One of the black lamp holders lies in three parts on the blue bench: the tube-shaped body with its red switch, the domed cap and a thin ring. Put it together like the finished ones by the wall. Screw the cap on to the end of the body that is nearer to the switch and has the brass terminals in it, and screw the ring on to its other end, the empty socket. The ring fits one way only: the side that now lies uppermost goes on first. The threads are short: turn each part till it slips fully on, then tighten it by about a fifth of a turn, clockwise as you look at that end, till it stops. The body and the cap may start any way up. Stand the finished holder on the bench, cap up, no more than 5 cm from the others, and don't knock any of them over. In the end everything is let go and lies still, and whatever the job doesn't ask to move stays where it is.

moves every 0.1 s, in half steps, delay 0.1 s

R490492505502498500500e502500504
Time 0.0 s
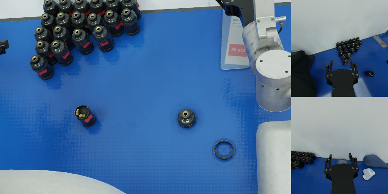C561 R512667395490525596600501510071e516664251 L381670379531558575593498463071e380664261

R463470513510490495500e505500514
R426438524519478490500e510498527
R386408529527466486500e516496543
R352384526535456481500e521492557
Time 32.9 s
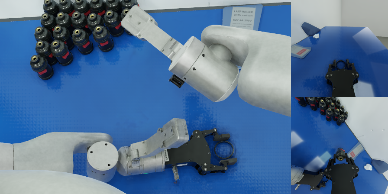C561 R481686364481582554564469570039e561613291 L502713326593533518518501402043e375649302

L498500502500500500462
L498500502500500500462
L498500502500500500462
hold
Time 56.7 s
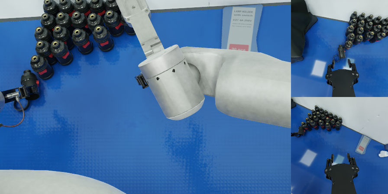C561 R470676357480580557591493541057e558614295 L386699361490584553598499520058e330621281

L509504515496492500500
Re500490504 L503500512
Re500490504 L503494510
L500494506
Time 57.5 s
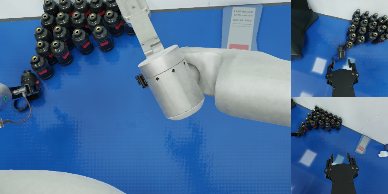C561 R470676357480580557591493541057e558613295 L387701362487585550597500525058e333625284

hold
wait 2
L500504504500500502500
L500508504500498504500
L500512504500498506500
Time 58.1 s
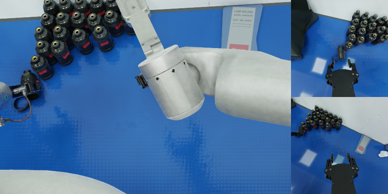C561 R470677357480580557591493541057e558613295 L387700363486585551597501525058e334625285

L500514504
L500516502498500504500
L500516502498500506500
L502516502498500506500
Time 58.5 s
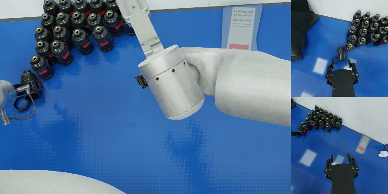C561 R470677357480580557591493541057e558613295 L387702365483584551596504526058e336627286

L500516502500500506500
L500516502
L500516500498500504500e507498515
L500516500498500506500e507496517
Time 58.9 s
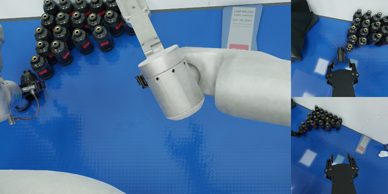C561 R470677357480580557591493541057e558613295 L387704366480584551596507526058e338629288

L498514502
L500516502498500504500
L498516502
L500514502500500504500
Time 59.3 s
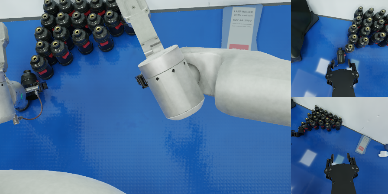C561 R470677357480580557591493541057e558613295 L387707367478583550596509527058e339630290

L498516502
L498516502498500504500
L496516502
L498514502
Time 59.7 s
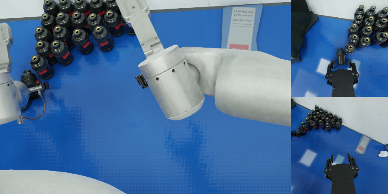C561 R470677357480580557591493541057e558613295 L387709368476583550596511527058e341631291

L498514502
L496516502e503494512
L496516502e503494512
L494514502
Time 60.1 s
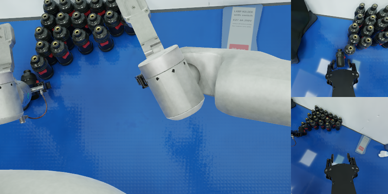C561 R470677357480580557591493541057e558613295 L387711369476583550596511527058e341631292

L496510500500500502460
L498506498500500502460
L500504496498500500460
L500504496498500500466
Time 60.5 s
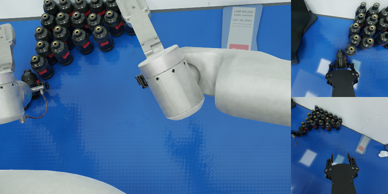C561 R470677357480580557591493541057e558613295 L386712370475583551596512527035e342631293

L498504496500500502466
L498504496500500502466
L500504496
L500504496
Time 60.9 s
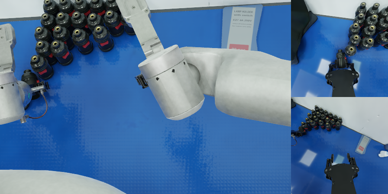C561 R470677357480580557591493541057e558613295 L386712370475582551595512527035e341630293

hold
hold
L500500500
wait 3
R500500500498498502500 L497480486
R500500498496496502500 L496460474
R504498500496494500500 L509446467508512497490
R500496500494492502500 L525442466513524493490
R502498502496494502500 L518460472510518495490
